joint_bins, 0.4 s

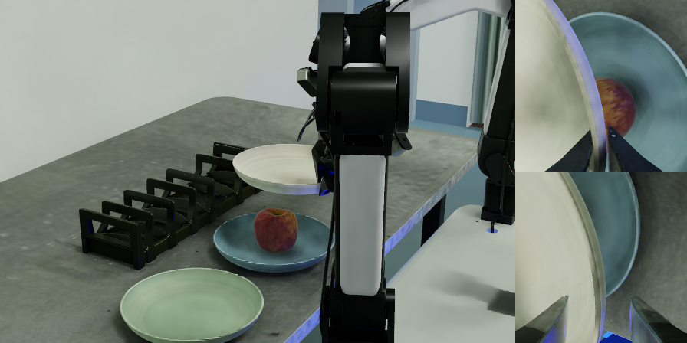R joints 19 83 61 -50 -35 27, 256 -114 138, 4 62 -79, -5 -78 -62, 31. L joints -67 75 50 -32 -21 62, 189 29 132, 52 -33 -79, -67 42 -61, 5. Camera -297 998 573, 49 -79 -36, -85 -53 0

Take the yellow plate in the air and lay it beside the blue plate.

128 129 129 127 127 128 0 127 128 129 127 128 127 0
